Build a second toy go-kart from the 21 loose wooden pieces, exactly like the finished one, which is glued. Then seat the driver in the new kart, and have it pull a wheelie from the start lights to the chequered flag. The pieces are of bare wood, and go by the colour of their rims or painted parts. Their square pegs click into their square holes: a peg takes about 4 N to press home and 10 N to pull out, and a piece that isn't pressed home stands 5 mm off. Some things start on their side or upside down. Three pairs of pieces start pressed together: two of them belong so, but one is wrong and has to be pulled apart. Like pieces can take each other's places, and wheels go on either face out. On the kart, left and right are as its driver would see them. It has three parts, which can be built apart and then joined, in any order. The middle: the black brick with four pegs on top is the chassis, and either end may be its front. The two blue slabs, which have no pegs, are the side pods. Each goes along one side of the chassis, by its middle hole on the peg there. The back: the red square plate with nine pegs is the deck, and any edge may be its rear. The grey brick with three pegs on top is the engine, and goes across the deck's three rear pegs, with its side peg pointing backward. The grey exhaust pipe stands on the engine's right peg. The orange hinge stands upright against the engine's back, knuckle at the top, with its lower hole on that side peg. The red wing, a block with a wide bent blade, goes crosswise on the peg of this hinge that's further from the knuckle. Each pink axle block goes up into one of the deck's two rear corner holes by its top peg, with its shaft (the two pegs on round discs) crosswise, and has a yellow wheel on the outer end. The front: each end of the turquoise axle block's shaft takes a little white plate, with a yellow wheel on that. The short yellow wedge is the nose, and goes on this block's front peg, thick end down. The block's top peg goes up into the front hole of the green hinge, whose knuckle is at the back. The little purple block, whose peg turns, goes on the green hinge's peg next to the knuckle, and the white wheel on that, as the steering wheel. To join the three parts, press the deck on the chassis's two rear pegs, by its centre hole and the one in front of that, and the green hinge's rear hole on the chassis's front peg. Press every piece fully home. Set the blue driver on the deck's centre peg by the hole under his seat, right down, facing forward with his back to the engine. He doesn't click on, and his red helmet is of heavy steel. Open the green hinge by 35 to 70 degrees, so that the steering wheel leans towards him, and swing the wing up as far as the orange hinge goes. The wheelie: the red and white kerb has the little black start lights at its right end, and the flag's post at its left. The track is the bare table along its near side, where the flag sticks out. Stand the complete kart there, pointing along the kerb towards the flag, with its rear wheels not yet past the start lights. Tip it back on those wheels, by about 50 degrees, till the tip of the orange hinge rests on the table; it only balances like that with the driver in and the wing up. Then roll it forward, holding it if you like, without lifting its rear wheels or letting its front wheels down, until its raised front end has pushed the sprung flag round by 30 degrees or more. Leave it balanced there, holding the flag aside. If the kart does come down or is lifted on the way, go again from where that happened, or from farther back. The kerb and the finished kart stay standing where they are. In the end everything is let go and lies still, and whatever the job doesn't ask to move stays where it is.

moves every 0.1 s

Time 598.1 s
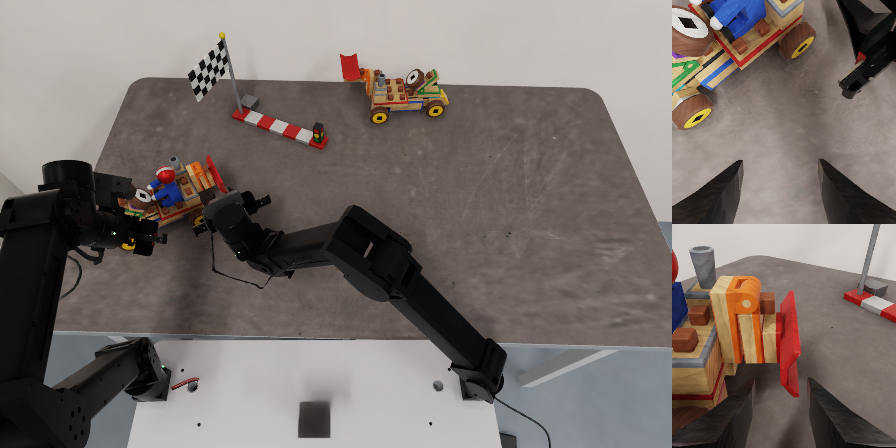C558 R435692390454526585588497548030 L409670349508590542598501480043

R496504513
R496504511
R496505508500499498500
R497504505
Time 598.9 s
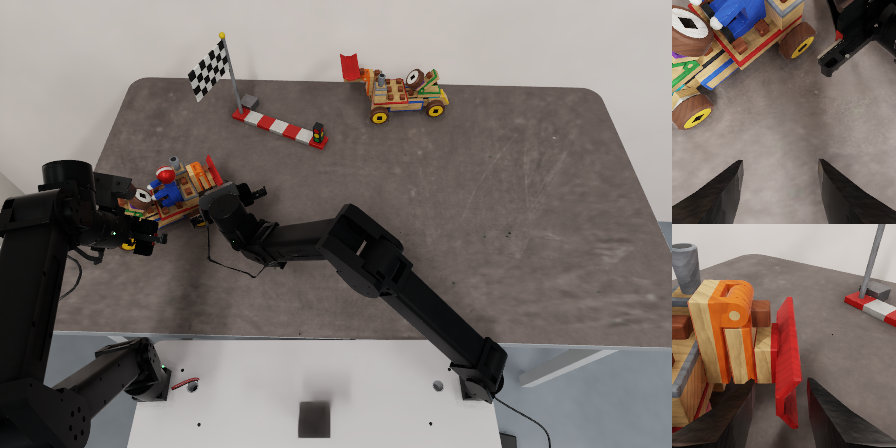C558 R432694396455527585588496547030 L409670349508590542598501480043

R498503504
R499502502500499499470
R499501501500499499470
R500501500500499499485
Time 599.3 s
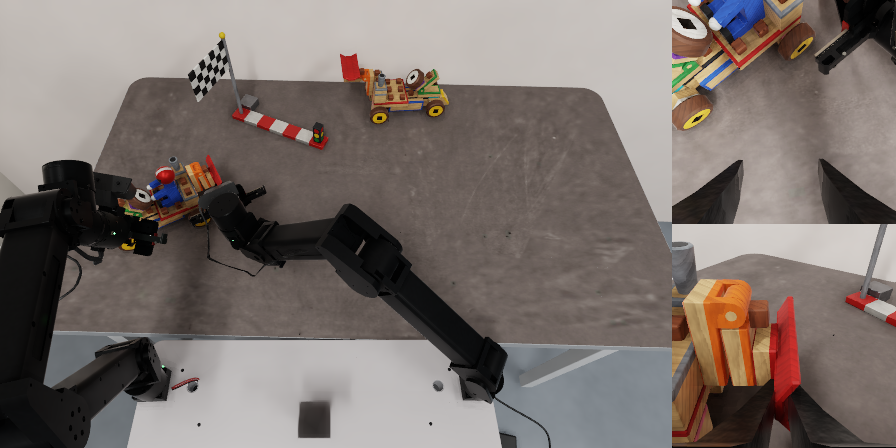C558 R431694396455527585588496548007 L409670349508590542598501480043

R500501500500499499494
R500501501501499499494
R500501501500499499494
hold
hold
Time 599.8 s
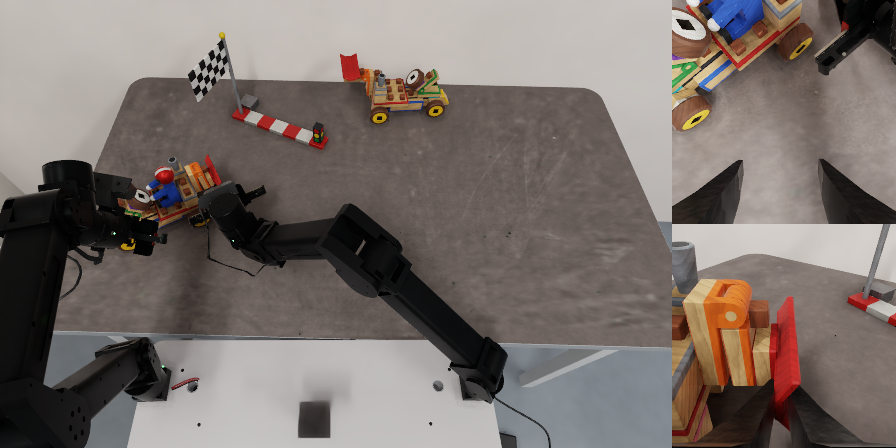C558 R431694396454527585587496549007 L409670349508590542598501480043

hold
hold
R502501501
R502501501
R502501501
R502501501
R502501501
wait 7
R502499501503500494494
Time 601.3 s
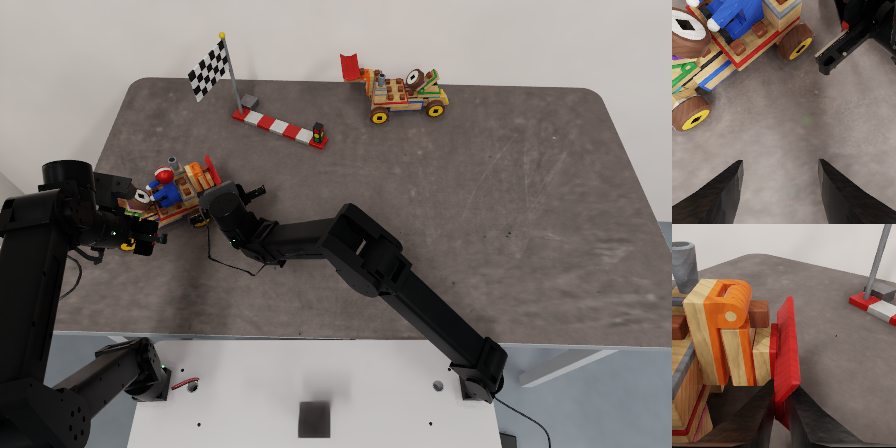C558 R431694396454527584587496549007 L409670349508590542598501480043

R504497502506500489494
R505496502507500486494
R505496502508500485494
R504495502508500485494
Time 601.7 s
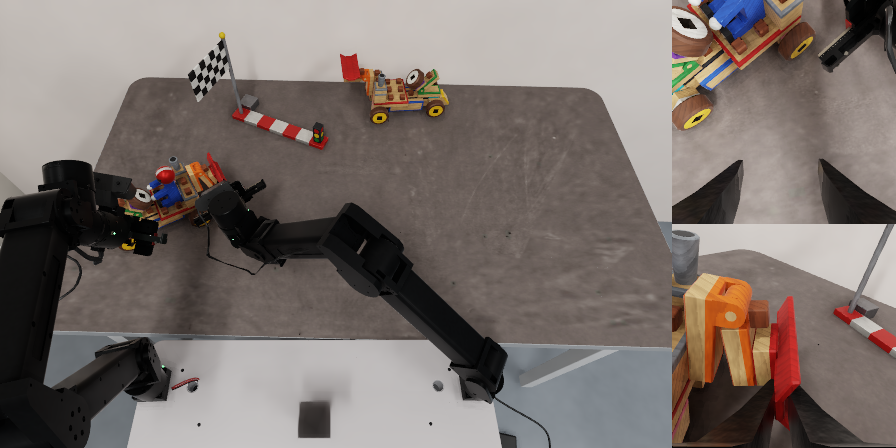C558 R433693398458526587585476548007 L409670349508590542598501480043

R503495501508500485494
R502495501508500485494
R501494500508500484494
R501494500508500484494
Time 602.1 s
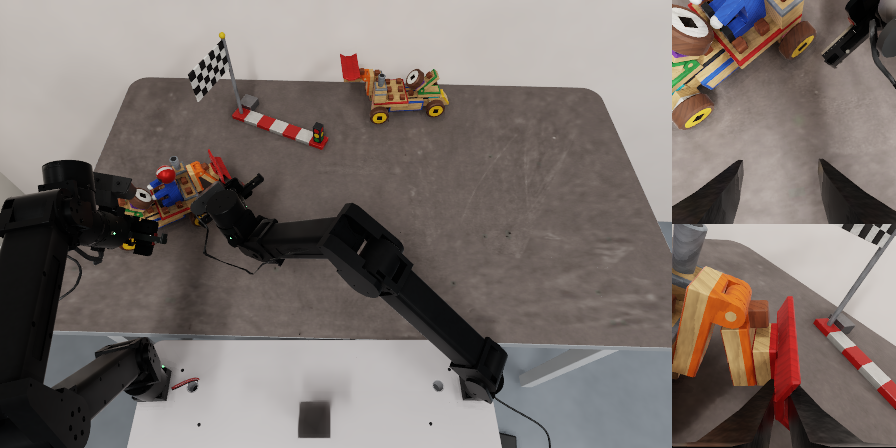C558 R435691399464524590579456544007 L409670349508590542598501480043

R501494500508500485494
R501494500508499485494
R501493500508499485494
R500493499508500485494
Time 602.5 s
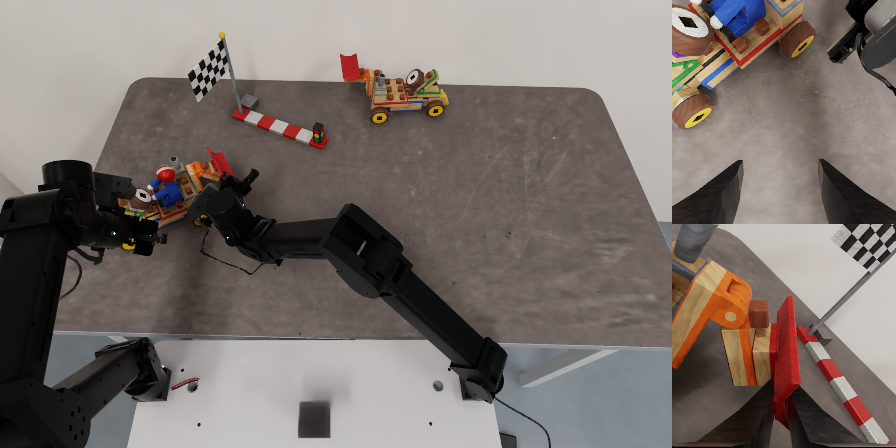C558 R437688400467522592568438539007 L409670349508590542598501480043

R500493499508500485494
R500493499508500485494
R499493499508500486494
R498493498509500486494
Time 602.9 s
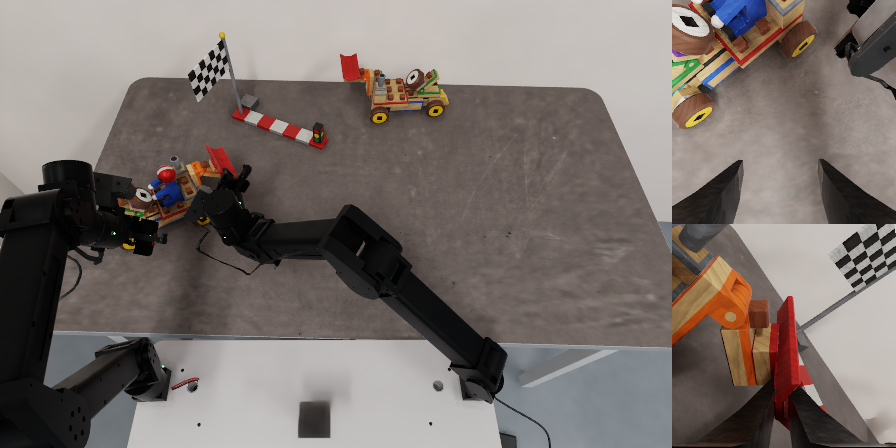C558 R438686400471518594555423531007 L409670349508590542598501480043

R498493498509500486494
R497493498508500485494
R497493498508500485494
R497493497508499486494
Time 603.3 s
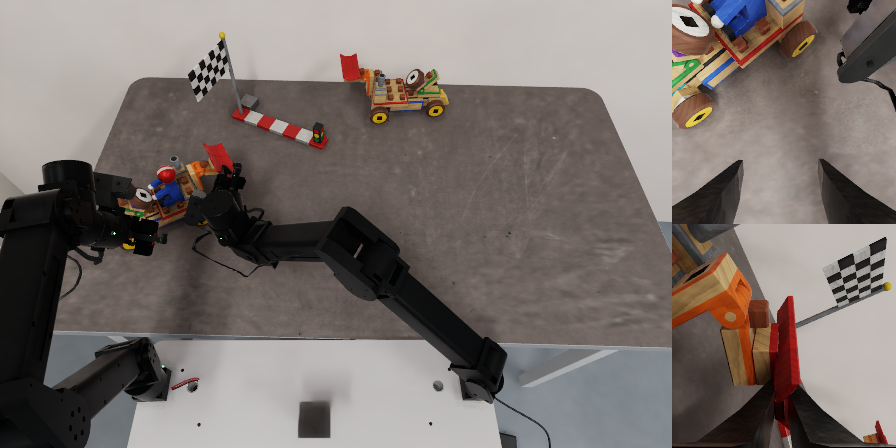C558 R438683400474513596539411523007 L409670349508590542598501480043

R496493497508499486494
R496493497508499486494
R495493496508499486494
R494493496509499485494
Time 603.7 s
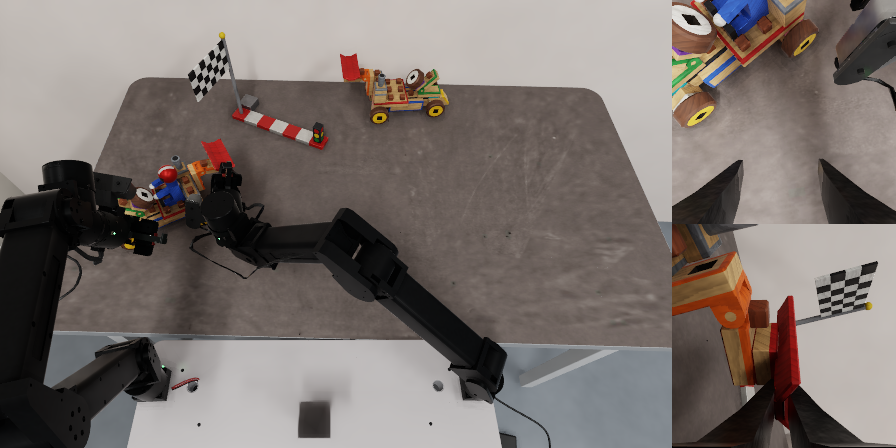C558 R438680400477508597522403513007 L409670349508590542598501480043

R493493495509499485494
R492493495508499486494
R492494495508499486494
R492494495508498486494
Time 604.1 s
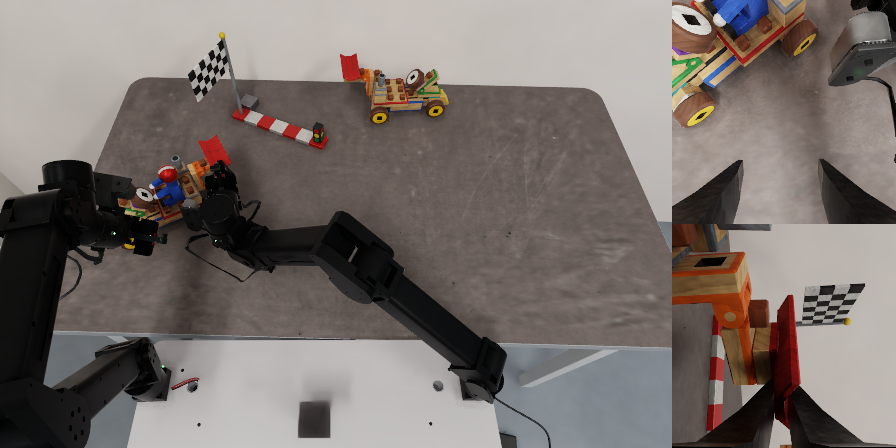C558 R437678400478502598503400503007 L409670349508590542598501480043

R492494495508498486494
R493497496503498494494
R495501497499498503494
R495502497498498504494
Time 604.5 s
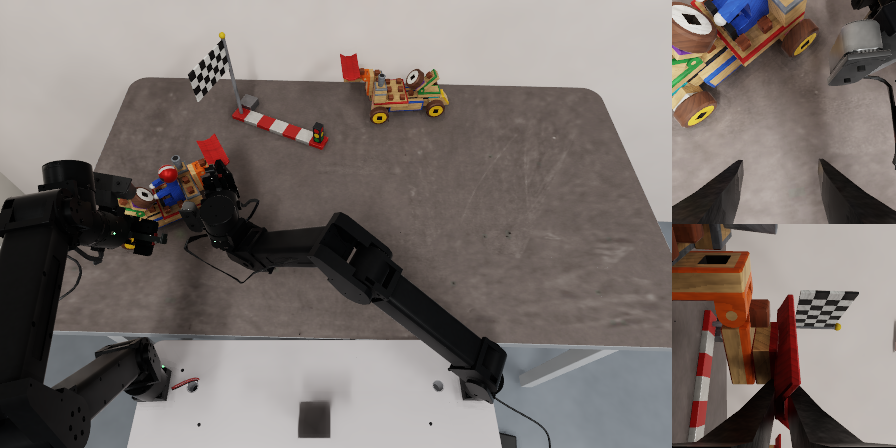C558 R437677400478500598498400500007 L409670349508590542598501480043

R495501497499498502494
R494500496
R494500496
R494500496
R494500496
R495500497
R495500497
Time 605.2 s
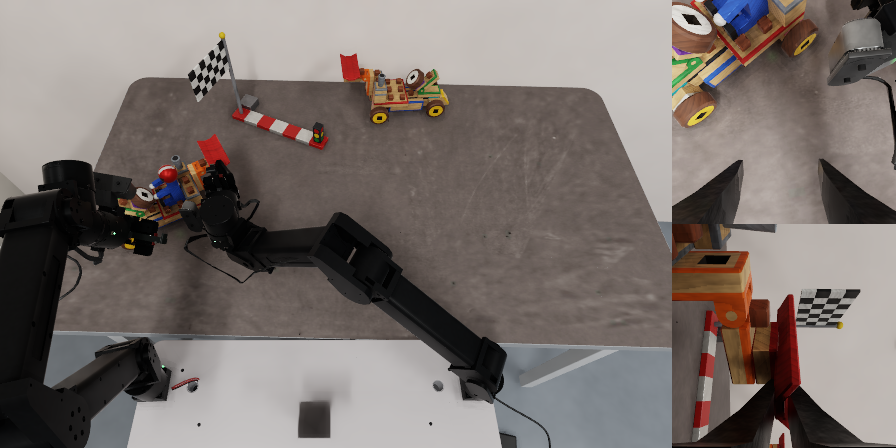C558 R437677400479500598499400500007 L409670349508590542598501480043

R496500498
R497500498
R497500498
R497500498
R498500498
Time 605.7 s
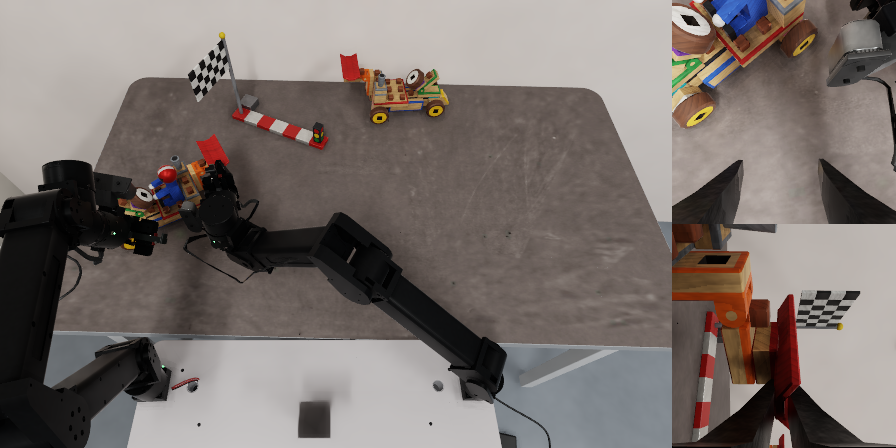C558 R437677400478500598499400500007 L409670349508590542598501480043

R498500499
R498500499
hold
hold
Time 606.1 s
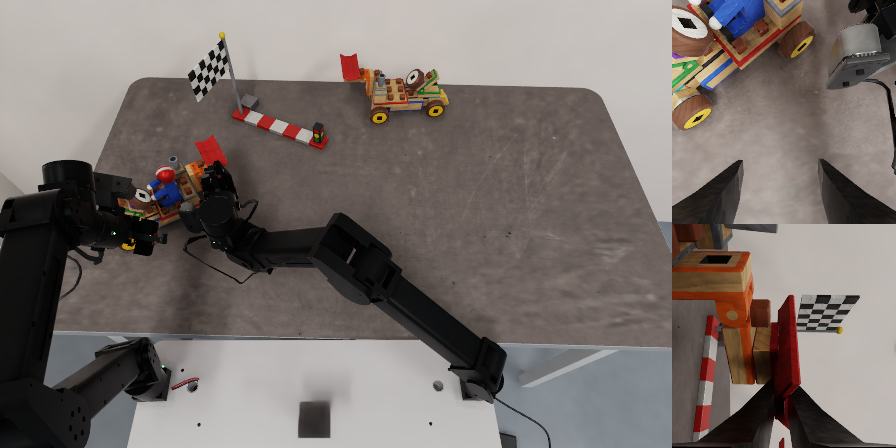C558 R436677399477500597499400500007 L409670349508590542598501480043

hold
R501500500500500500514
R501499500500500500513
R501499500500500501509
R502498501
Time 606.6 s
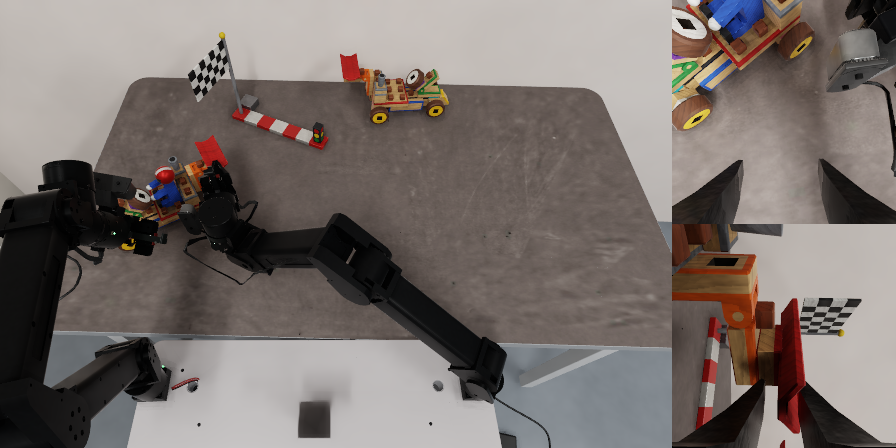C558 R436678399476501597498400501019 L409670349508590542598501480043

R502497502
R502498502
R503498490 L499501501501499500500
R505498479 L498503502
R515489488498501501500 L496504503501497500500
R524479503497502502500 L496505504501496501500
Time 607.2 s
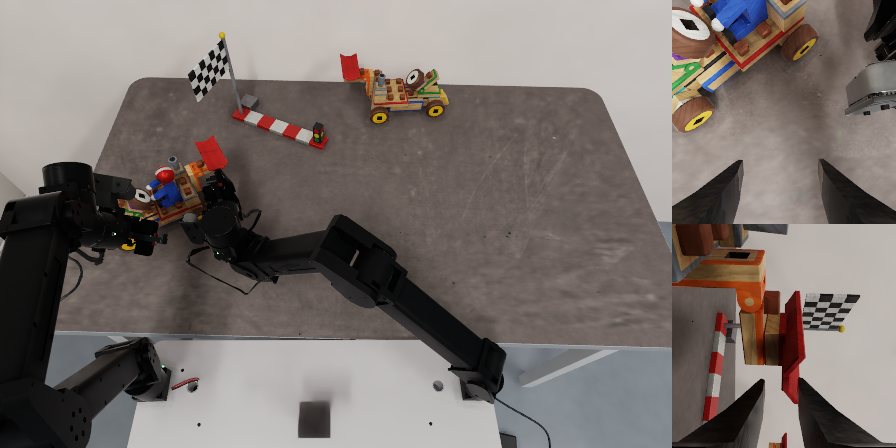C558 R439677394476503597498400502019 L409671350507590543598501482043

R525480512497503502500 L496504503501497501500
R525485518496503502500 L495504503501497501500
R525489518494502501500 L495504503501496501500
R526486521494501501500 L495505504501496502500
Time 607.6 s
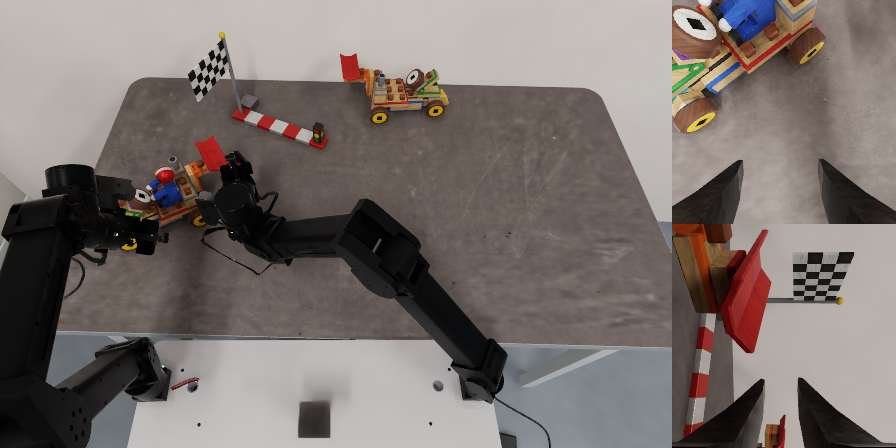C558 R449670401480507598500400508019 L408673351505589545599502485043

R518489515497501502500 L496503503500497501500
R519492513496501502500 L495503503500496501500
R523492514494501501500 L494505503501495501500
R530486519494502502500 L493506504502495502500
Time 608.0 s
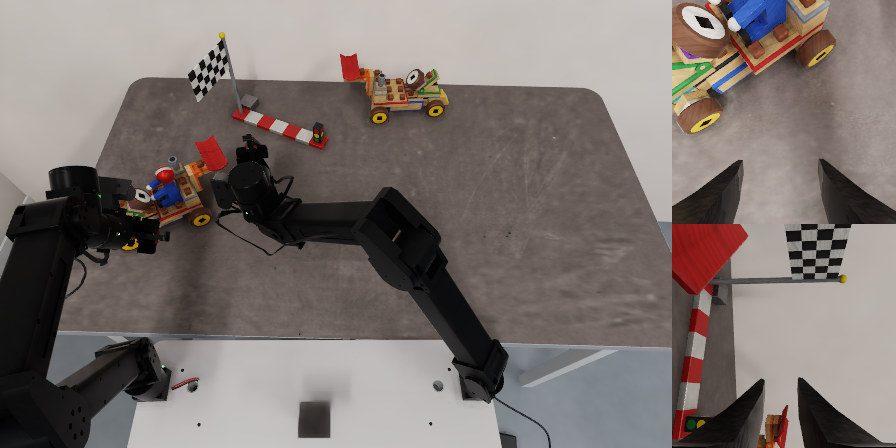C558 R458666407482513598502401513019 L407675352503589545599502489043

R522490515497502502500 L495504503501497502500
R521495511496502502500 L494503503501496501500
R524496510494501502500 L494505503501495501500
R533490514493503503500 L493507504502494502500
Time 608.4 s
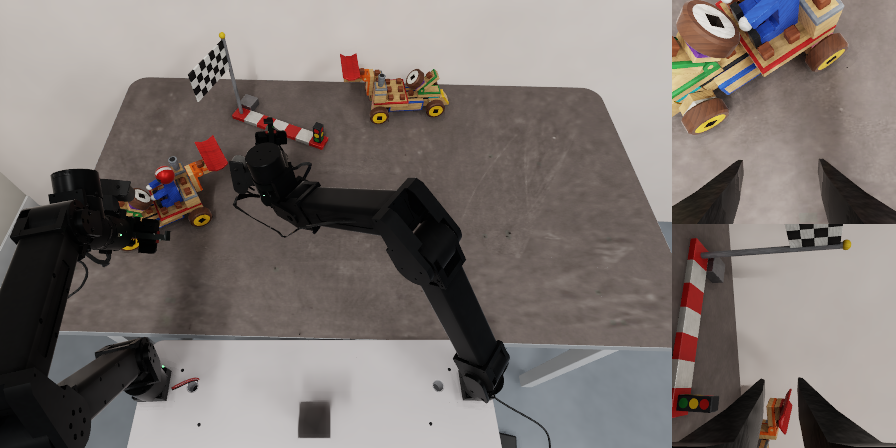C558 R467664412485518597505402519019 L405676353500588547600503493043

R524491511496503502500 L494504503502496502500
R523496507495502502500 L494504503502496501507
R527498506494501503500 L493505504502495501507
R537493511493503504500 L493506504502494501500
